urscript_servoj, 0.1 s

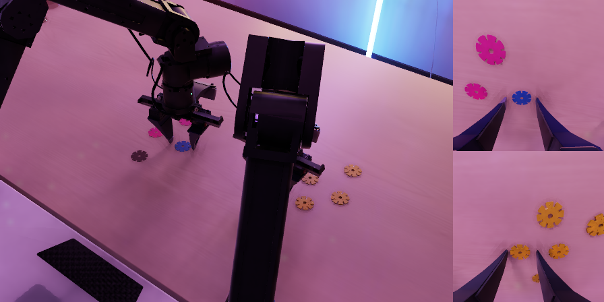R joints 27 119 88 -57 2 27, 345 -124 13, -1 0 -100, 0 -100 0, 46. L joints -31 121 91 -59 -1 -43, 335 88 12, -2 0 -100, 19 -98 0, 45. Camera -268 -476 707, 60 45 -66, 60 -80 0
servoj([0.4729, 2.0759, 1.5397, -0.9971, 0.0397, 0.4683]) # right
rq_move(121) # right
servoj([-0.5414, 2.1185, 1.5934, -1.0360, -0.0114, -0.7464]) # left
rq_move(123) # left

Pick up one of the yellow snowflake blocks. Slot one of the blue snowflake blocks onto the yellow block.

servoj([0.4699, 2.0845, 1.5365, -0.9853, 0.0388, 0.4583]) # right
rq_move(250) # right
servoj([-0.5403, 2.1289, 1.5888, -1.0203, -0.0112, -0.7450]) # left
rq_move(253) # left
